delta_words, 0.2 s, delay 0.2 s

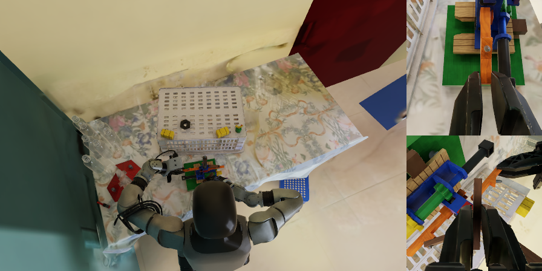R 28 1012 272, -66 58 47, -63 -77 7, 7. L -90 1047 320, 71 69 12, 16 0 -99, 10. Camera 1163, 0 90 43, 100 0 0

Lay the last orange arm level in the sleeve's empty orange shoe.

R right 0 tipaway 0 close 7 L left 1 down 5 near 4 tipnear 1 cw 1 tipleft 1 close 10
